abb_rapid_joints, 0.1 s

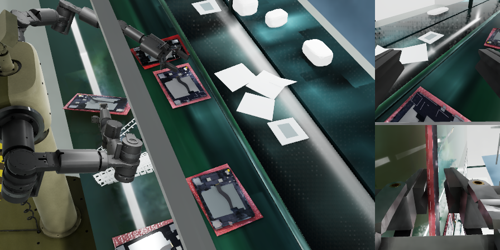R joints -23 95 -17 -79 1 4 -13, 351 197 67, 4 95 -32, 14 31 94, 17. L joints -136 -44 162 -85 28 -7 -83, 727 228 205, 66 -69 -28, -73 -68 -6, 78. Torso joints 50. Base. Head 0 47. Camera 287 -1340 1486, 20 67 -71, 96 -28 0
T_ROB_R: MoveAbsJ [-23.0,95.1,-16.8,-79.5,0.6,3.6,-13.1], vmax, fine, tool0;
T_ROB_R: g_MoveTo 16.6;
T_ROB_L: MoveAbsJ [-136.0,-44.2,161.5,-85.2,27.8,-7.4,-83.4], vmax, fine, tool0;
T_ROB_L: g_MoveTo 77.6;
Set_torso [49.9];
Set_base [0.0,0.0,0.0];
Set_head [0.0,46.6];

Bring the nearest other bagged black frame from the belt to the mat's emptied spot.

T_ROB_R: MoveAbsJ [-22.5,95.4,-16.8,-79.5,0.9,3.9,-12.9], vmax, fine, tool0;
T_ROB_R: g_MoveTo 20.3;
Set_base [-0.1,0.0,0.0];
